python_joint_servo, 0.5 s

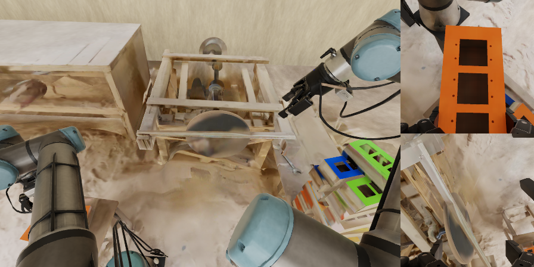R joints 57 -102 78 -61 -62 -103, 436 -220 494, 18 45 -88, -93 36 -1, 87. L joints 125 -102 114 -87 -91 -4, 186 538 214, -20 -16 -97, -64 77 1, 82. Camera -71 37 896, 68 2 -73, 4 -100 1
right.servo_j([1.001, -1.773, 1.356, -1.062, -1.076, -1.791])
right.gripper.move(0.087)
left.servo_j([2.183, -1.789, 1.995, -1.514, -1.588, -0.069])
left.gripper.move(0.082)

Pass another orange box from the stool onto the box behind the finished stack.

right.servo_j([1.192, -2.065, 1.483, -1.027, -1.010, -1.511])
right.gripper.move(0.088)
left.gripper.move(0.070)
